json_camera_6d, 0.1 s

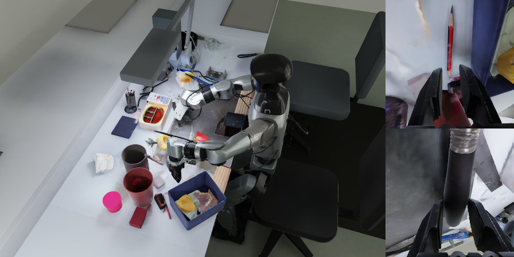R -38 -108 1556, -7 18 98, -85 -52 3, 26. L -65 200 1240, 1 82 57, 39 52 -76, 18. Camera 1125, 0 -65 -76
{"right": {"position": [-0.038, -0.108, 1.556], "rotation": [-0.514, 0.837, -0.190, -0.855, -0.518, 0.029], "gripper": 0.026}, "left": {"position": [-0.065, 0.200, 1.240], "rotation": [0.920, -0.229, 0.317, 0.391, 0.519, -0.760], "gripper": 0.018}}

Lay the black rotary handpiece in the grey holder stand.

{"right": {"position": [-0.031, -0.119, 1.538], "rotation": [-0.509, 0.839, -0.191, -0.858, -0.513, 0.033], "gripper": 0.000}, "left": {"position": [-0.065, 0.200, 1.240], "rotation": [0.920, -0.230, 0.317, 0.391, 0.518, -0.761], "gripper": 0.017}}
